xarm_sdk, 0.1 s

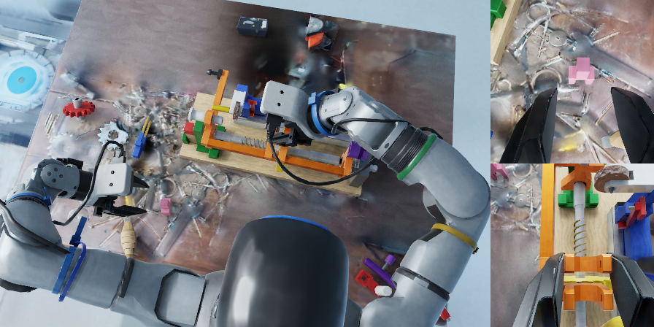R 298 47 142, 3 61 -79, 100 -5 0, 32. L 155 256 74, 12 -71 -70, -98 -18 1, 41. Camera -1 41 859, 31 6 -95, 19 -98 0
right.set_servo_cartesian([298.1, 47.2, 141.7, 179.8, -37.7, 87.5])
right.set_gripper_position(333)
left.set_servo_cartesian([154.6, 255.7, 73.6, 179.0, -45.8, -79.2])
left.set_gripper_position(422)

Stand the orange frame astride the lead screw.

right.set_servo_cartesian([303.6, 43.3, 147.0, 177.7, -37.7, 88.3])
right.set_gripper_position(179)
left.set_servo_cartesian([154.7, 255.7, 73.6, 179.0, -45.8, -79.1])
left.set_gripper_position(425)
